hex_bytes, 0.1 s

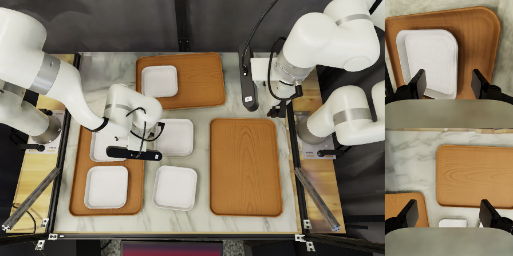R 225 659 322, 1 100 2, 1 2 -100, 89. L -246 901 282, -43 90 -1, 90 43 1, 71. Camera 954, 0 94 34, 100 0 0

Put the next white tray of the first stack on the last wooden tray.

80080080080080080000085670276B7F5804802003
